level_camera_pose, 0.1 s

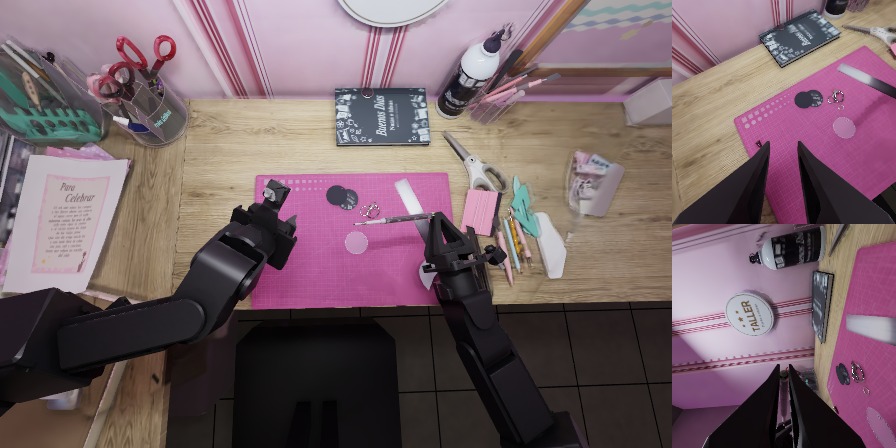R 195 481 105, -24 -2 97, -17 99 -2, 9. L -83 477 109, 29 75 60, 87 6 -49, 31. Camera 613, 2 98 19, 100 -2 0
R549620276476498597483599498009 L479619277529575560587506451031

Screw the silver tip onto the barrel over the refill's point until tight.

R549620276476498597483599498000 L475623278521573565593505464032
